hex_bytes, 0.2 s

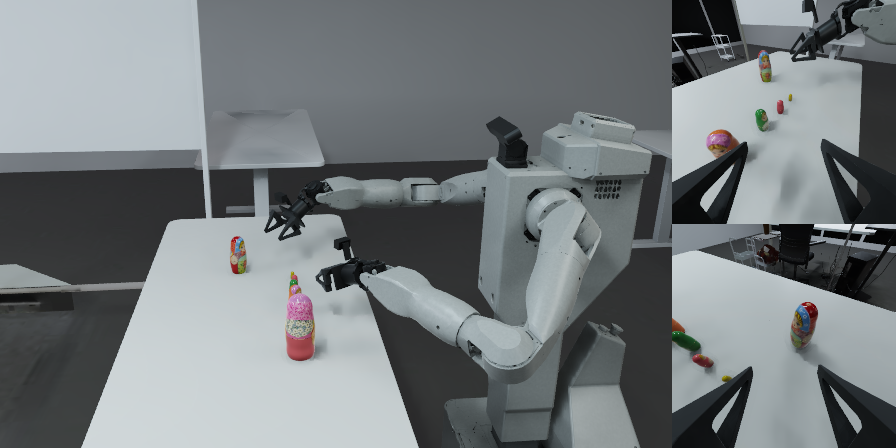R -206 790 2073, -67 51 -54, -64 -1 77, 78. L -15 800 1767, -58 33 75, 79 -1 61, 88. Base. Camera 911, 0 34 94, 100 0 0

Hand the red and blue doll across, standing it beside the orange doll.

8C08F282976784D8591D08A392B87973E87B84B02C800800800
